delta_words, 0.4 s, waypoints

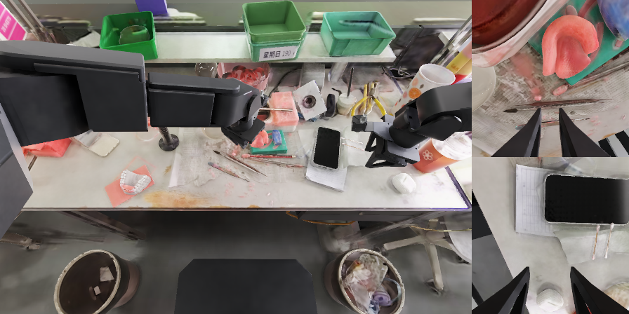R 320 442 258, -15 99 5, 27 0 96, 45. L 8 479 324, 2 100 0, 81 -2 -59, 19. Base. Camera 538, -1 86 51, 100 2 0

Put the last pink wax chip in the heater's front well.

R right 0 tipaway 0 open 1 L left 4 down 27 near 3 tipaway 0 open 1 B500500500
